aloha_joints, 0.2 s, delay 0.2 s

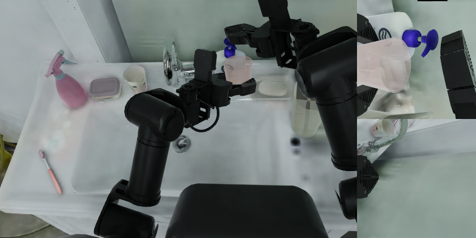R joints -45 -9 18 -102 -11 70 31, 655 6 243, 62 65 -45, 72 -69 0, 0. L joints -29 3 -14 -109 32 76 9, 593 -22 119, 68 -46 -56, -44 -88 19, 70. Camera -2 6 879, 51 16 -84, 8 -99 -13
[-0.513, 0.045, -0.253, -1.907, 0.562, 1.333, 0.165, 0.65, -0.791, -0.165, 0.310, -1.776, -0.196, 1.224, 0.549, 0.00]

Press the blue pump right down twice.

[-0.526, 0.096, -0.276, -1.888, 0.677, 1.293, 0.244, 0.46, -0.749, -0.178, 0.321, -1.760, -0.200, 1.167, 0.540, 0.00]
